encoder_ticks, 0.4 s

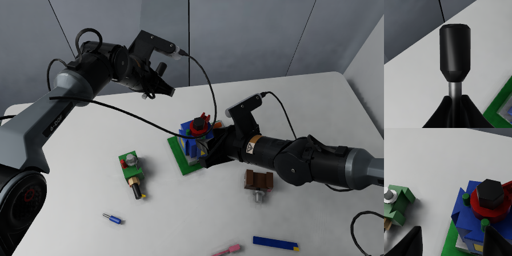R joints 42 92 -43 15 -8 -1, 319 -33 189, 62 53 -58, 52 -83 -20, 46. L joints -23 113 -96 -3 41 14, 479 85 220, 50 -27 -82, -57 -82 -8, 9. Camera 10 48 710, 55 -8 -83, -14 -99 0
2525,3089,1558,2220,1962,2037,46,1786,3329,955,2012,2520,2209,9

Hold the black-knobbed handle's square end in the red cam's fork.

2443,3062,1505,2338,2127,2022,47,1719,3307,995,2014,2421,2250,0
